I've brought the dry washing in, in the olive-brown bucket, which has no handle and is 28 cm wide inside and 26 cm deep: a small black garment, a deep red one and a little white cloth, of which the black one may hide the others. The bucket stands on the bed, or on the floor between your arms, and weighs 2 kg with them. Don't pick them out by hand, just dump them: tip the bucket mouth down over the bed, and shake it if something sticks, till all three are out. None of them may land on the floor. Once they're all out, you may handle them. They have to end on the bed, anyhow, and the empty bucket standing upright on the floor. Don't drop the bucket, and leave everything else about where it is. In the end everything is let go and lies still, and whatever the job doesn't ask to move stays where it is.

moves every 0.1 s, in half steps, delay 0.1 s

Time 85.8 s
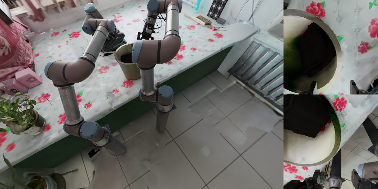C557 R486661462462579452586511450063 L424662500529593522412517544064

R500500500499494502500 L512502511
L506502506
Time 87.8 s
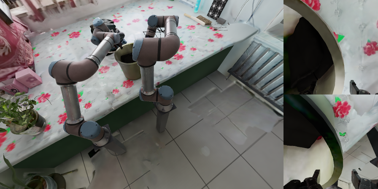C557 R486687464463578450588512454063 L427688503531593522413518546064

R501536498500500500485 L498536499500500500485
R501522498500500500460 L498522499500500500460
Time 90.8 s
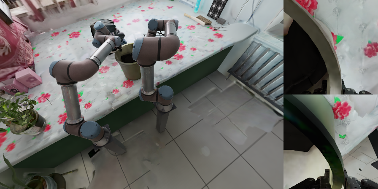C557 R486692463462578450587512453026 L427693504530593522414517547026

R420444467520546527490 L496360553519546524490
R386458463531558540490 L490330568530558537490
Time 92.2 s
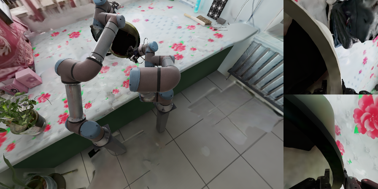C557 R448683469422551536522577441026 L436635521514578561472444578026

R484402617568552517490 L598290488567552514490
R498392645578556515490 L601280482578554511490
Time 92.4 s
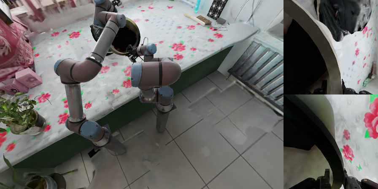C557 R446679473424544547516584448026 L441625521518572567481435574026

R510384670588560514490 L599274477585556508490
R521384694594558511490 L586286472592554503490
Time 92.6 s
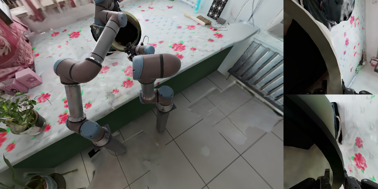C557 R446674481429535560509590458026 L447614520524562575491425565026

R530390708599556506490 L572304469594552499490
R536404718602552501490 L549342465597548494490
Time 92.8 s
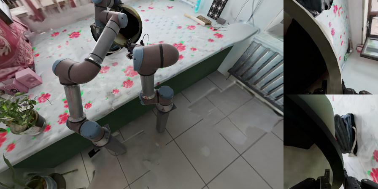C557 R447668492436522574504597475026 L453602520533548581499414551026

R541420721600546496490 L530378462596544491490
R546434719603540490490 L506422455601538487490
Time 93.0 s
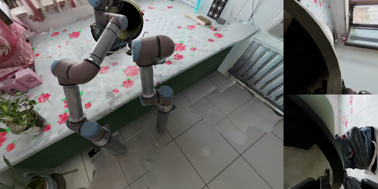C557 R448662506445505583502600495026 L457592518542531585502406533026

R549442718606536485490 L490456451604534481490
R555448708609530480490 L476498439608530477490
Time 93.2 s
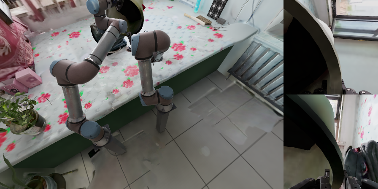C557 R451658519452488587504599516026 L458586516550512586501401513026

R559452696612526475490 L468534430610526474490
R562450671614520471490 L463570414614518471490
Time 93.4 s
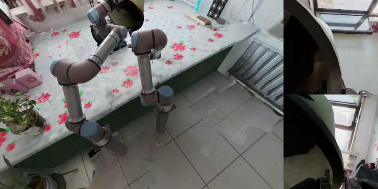C557 R454654533457471585510592537026 L457585514556491583497400491026

R562448645613516468490 L462600402615514469490
R560444611614510467490 L471630386617508466490
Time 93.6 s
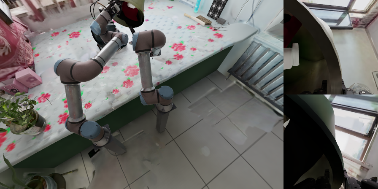C557 R457651544458454578517581557026 L455588510558470576490405470026

R559440580615506465490 L480654375618502464490
R555436541612500466490 L493674366615498465490
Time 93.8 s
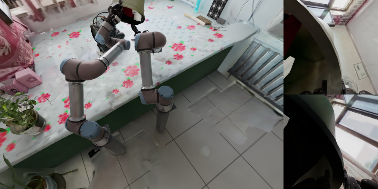C557 R460648552456440567523564573026 L454595504557449565483416449026

R549432511611496467490 L507686362613494464490
R542436482600494471490 L520678372601492469490
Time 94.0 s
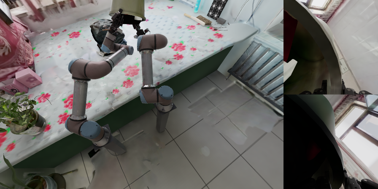C557 R464644555451429551527543586026 L453604497553431550478432430026

R535442462590492474490 L528668386591490472490
R526454457571492479490 L529636409571490479490
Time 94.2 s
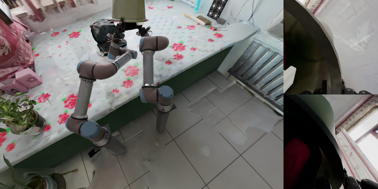C557 R466640555446423534528522594026 L454615489547418534475451417026

R520464459554494484490 L527608430554490484490
R515476469535496490490 L518570455535494490490
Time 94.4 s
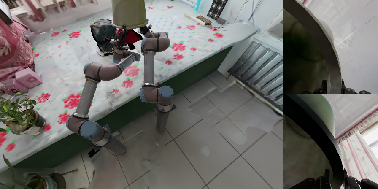C557 R468637552442421520527505596026 L456624483542412521474466409026

R500500500500500500490 L500500500500500500490
R500500500500500500490 L500500500500500500490
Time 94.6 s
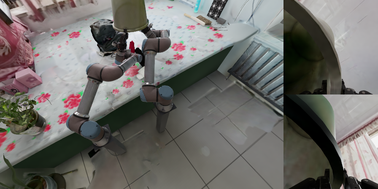C557 R469636551440421513526497597026 L457628480541410516475472407026

R497502505 L497490505
R499494502 L496488503
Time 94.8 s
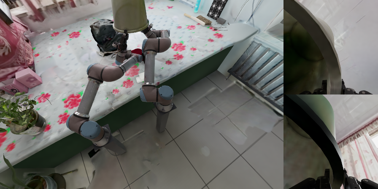C557 R469637551440421514526497597026 L458629481541410516475472407026

R500492500 L497488501
R501492498 L497490501
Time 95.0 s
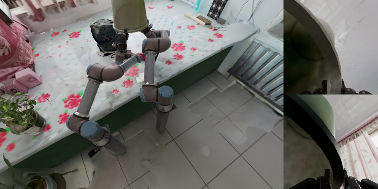C557 R469637551440421515526498597026 L458628481541410517475471408026

R501492498 L497490501
R501492498 L498490499
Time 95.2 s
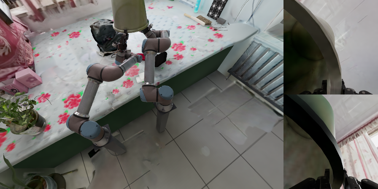C557 R469637551440421515526498597026 L458628481541411517474471408026

R501492498 L498492499
R499492497 L498492499
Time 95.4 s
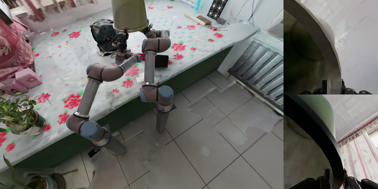C557 R469637551440421515526498597026 L458628481541411517474471408026

R499494497 L498496499
R500496500
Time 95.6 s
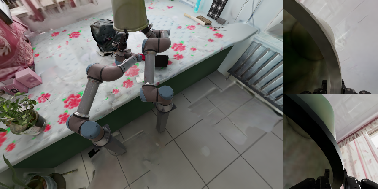C557 R469637551440421514526498597026 L458627481541411517474471408026

hold
hold
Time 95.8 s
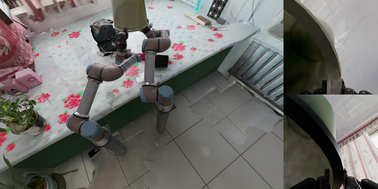C557 R469636551440421514526498597026 L458627481541410517474471408026

hold
hold
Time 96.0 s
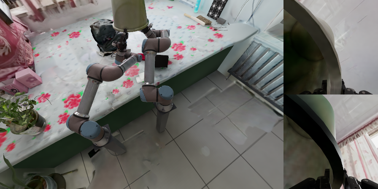C557 R469636551440421514526498597026 L457627481541410517474471408026

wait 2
R495496497495500502490 L496486498496500500490
R491490495492500502490 L493470496492500502490
R482476488482498504490 L485436490484498505490
R475460479476498507490 L479402484477498505490
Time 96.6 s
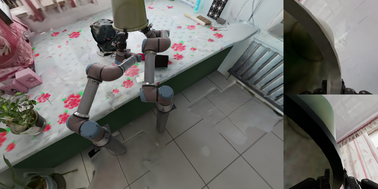C557 R468636551440421515526499597026 L457626481541411518475470408026

R458452464460498510490 L469360478463496509490
R446448448449498513490 L458328472453494511490
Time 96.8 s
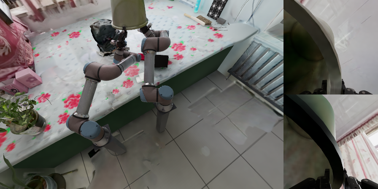C557 R467634550441421519525504597026 L456620480542412522475465410026

R433456422436496517490 L451304469439494515490
R422466400426496519490 L447292464429494518490
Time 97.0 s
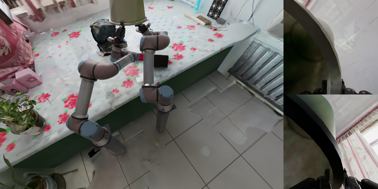C557 R464631547443422526525514596026 L454610479544415531477456413026

R408488368413494521490 L444298465416494520490
R399508342406492522490 L442308464406492522490
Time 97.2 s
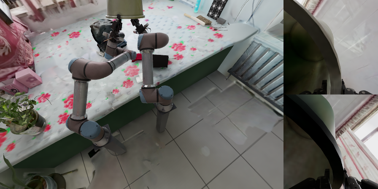C557 R459628542446424537523529593026 L451597478546422543480444420026

R395530322403492520490 L443342467404492521490
R396548306403490520490 L446372470404490521490
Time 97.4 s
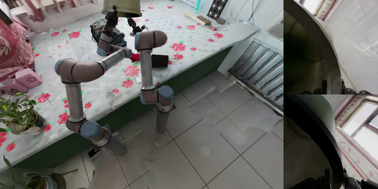C557 R453628534449430550519548586026 L447585476548434558484429432026

R400562299406490517490 L449414472407490520490
R406572296409490516490 L453444477411490517490
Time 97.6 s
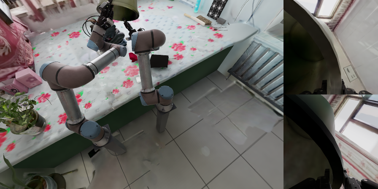C557 R446630522450440563515565575026 L444576475549449571489416447026

R413580293413490514490 L455476478413490516490
R418584291415490513490 L459498480415490513490
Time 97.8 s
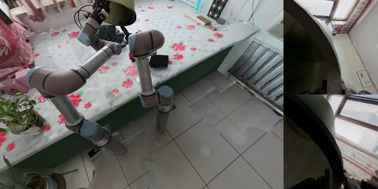C557 R440634510451451572511579561026 L441572474549466580493407464026

R425586290419488510490 L459522480418490512490
R431588289422488510490 L461538479421490511490
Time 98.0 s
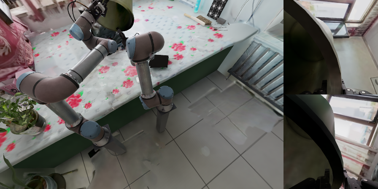C557 R434638498450463579507589546026 L438571473548482586497402481026

R437586286424488509490 L463556475422490510490
R443584284424488509490 L464568474424488509490
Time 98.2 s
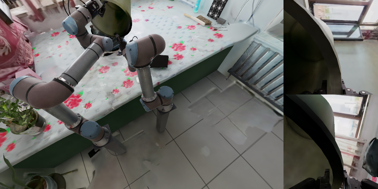C557 R430644486449476582504595530026 L436573472546498589500400498026

R452580280425488507490 L465582467425488507490
R457576278426488505490 L466590463426488505490
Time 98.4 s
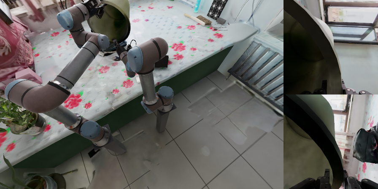C557 R426649473447488584501599515026 L433577471544513589502401514026

R466570274429488505490 L469600456426488505490
R474566273429488505490 L472608448427488504490
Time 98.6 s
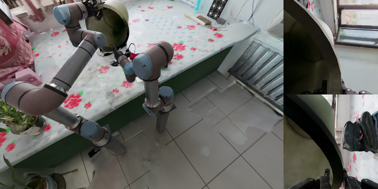C557 R423653460445501583500600499026 L431583469541528587502404529026

R483560269430490503490 L476614439427488504490
R490554269430490503490 L480618432428490502490
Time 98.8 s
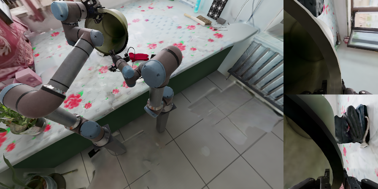C557 R420657446442513581499599484026 L429589467539541582502410544026

R500546267431490501490 L486622422431490501490
R510542266434490500490 L492626411432490499490
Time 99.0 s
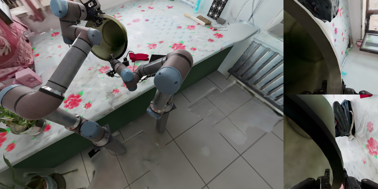C557 R419661432440524577499595469026 L428597463536554576502418557026

R519536266435490498490 L499630402432490499490
R526532266435492498490 L505630391435492498490
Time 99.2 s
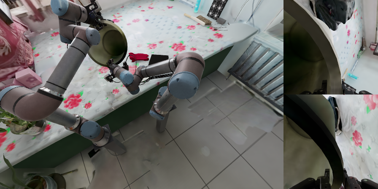C557 R419663418439535571500590456026 L427605458535564568501427568026

R535530266436492497490 L514636382435492498490
R541528267437494498490 L522638373437494498490
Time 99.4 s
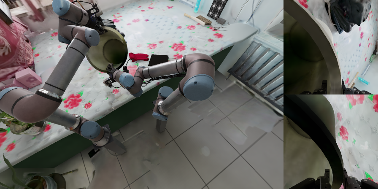C557 R420665404437544564501583444026 L427613452533573559499437578026

R549530269438494496490 L530644361440494497490
R557532271440496497490 L539646355440494497490
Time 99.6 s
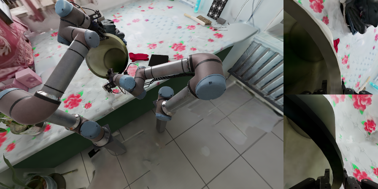C557 R422667390436552557502575433026 L428622445533581549498448586026

R564536275443496496490 L549650349443496496490
R568540280445498497490 L557652342445498497490
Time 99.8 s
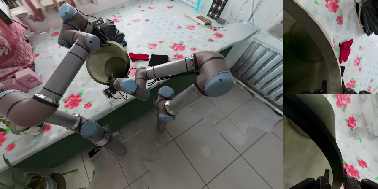C557 R425669376436559549503566425026 L430631436533586539496460591026

R569542303452498496490 L558642352452498496490
R566544322458500498490 L560632362458500498490
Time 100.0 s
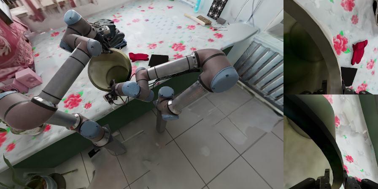C557 R429671363436565541504556417026 L433640427533590529495471595026

R556540360468500496490 L552606389469500499490
R546534391476500498490 L544584412476500498490
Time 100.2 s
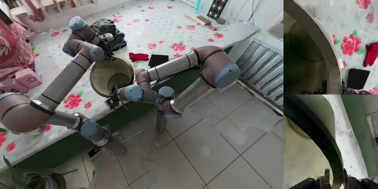C557 R433673352436569535504548413026 L437648419533592521495480598026

R530524428485500499490 L530554441485500499490
R520516456489500499490 L519532465492500498490
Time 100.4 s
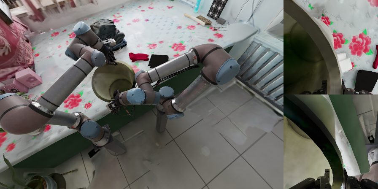C557 R435675345437571531504544410026 L439654413533593516495485599026

R511510476 L511516481
R505506487 L508506490
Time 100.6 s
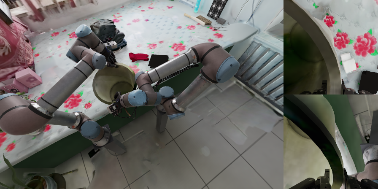C557 R437676342437571530504542409026 L440656411533593513495488599026

R502504492 L506502494
R502504496 L505498496
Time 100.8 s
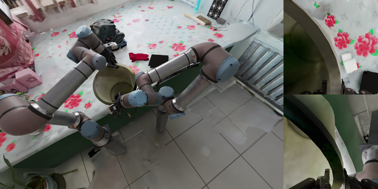C557 R437676341437572529504541409026 L441657410533593513495488599026

R502502496 L504498497
L503498499
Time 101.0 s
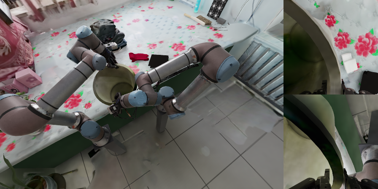C557 R437676341437572529504540409026 L441657410534593513495488599026

L503498499
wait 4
R505506487 L508510490497500501490
R512512474496500500490 L513522480493502501490
R523524449491502500490 L527546455488502500490
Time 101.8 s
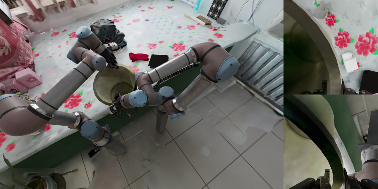C557 R438677340437572529504540408026 L442657409534593513495488599026

R533534427485502499490 L537568436484502500490
R550554400480502498490 L556600410479502500490
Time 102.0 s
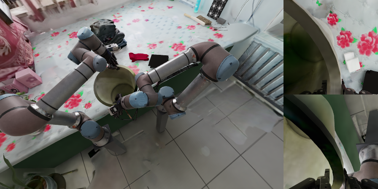C557 R439678337437572528504538408026 L443659407534593511496490599026

R561570381476504498490 L571624391475504500490
R569588369476506498490 L582646379475506500490
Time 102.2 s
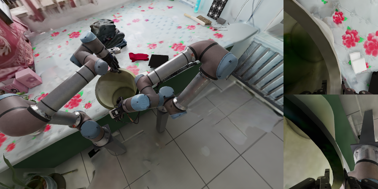C557 R441680332437574525503535406026 L446665402534594507496494600026

R573600367476506498490 L588660373475506500490
R574614369478508499490 L590670374477508501490
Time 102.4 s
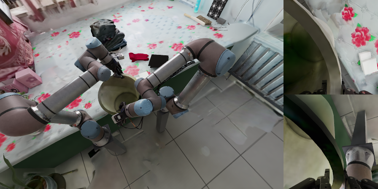C557 R445685324438575522503530405026 L451673395535594501497500600026

R573624376479508500490 L591678376479508500490
R569638387481510501490 L588686384481510501490
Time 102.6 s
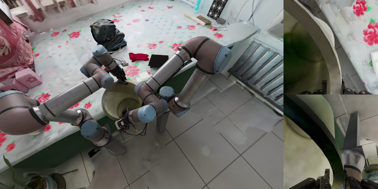C557 R450692316438576519501525403026 L457683387535594496499505600026

R566648397484510500490 L586692392481510501490
R561662410486510501490 L581700403486510501490
